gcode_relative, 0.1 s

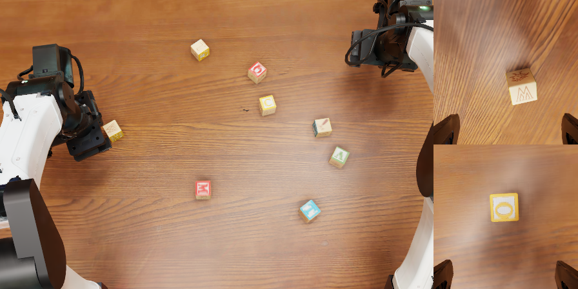R 500 -271 85, 34 0 -94, -10 -99 -4, 73. L 343 279 90, 19 -9 -98, 92 37 14, 72. Camera 12 33 907, 35 2 -94, -1 -100 -2

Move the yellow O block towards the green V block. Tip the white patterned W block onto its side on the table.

T1 G91 G1 X2.2 Y-0.4 Z-0.7 A-0.3 B0.2 C0.1 S72.1
T2 G91 G1 X0.6 Y0.0 Z-1.0 A-0.9 B0.7 C0.8 S72.3
